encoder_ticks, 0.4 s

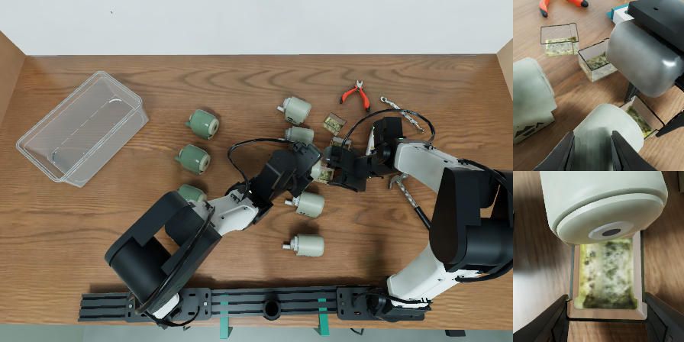R joints -3 109 57 -32 -34 -78, 328 -172 28, 11 56 -82, 97 -23 -3, 47. L joints -45 108 47 29 5 2, 338 -91 89, 57 -64 -52, -75 -66 0, 25. Camera 57 31 795, 35 1 -94, 0 -100 -1
2018,3293,2692,1680,1660,1165,47,1535,3280,2586,2381,2100,2070,25

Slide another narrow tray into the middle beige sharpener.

2021,3331,2722,1652,1643,1129,35,1535,3297,2569,2365,2099,2071,25
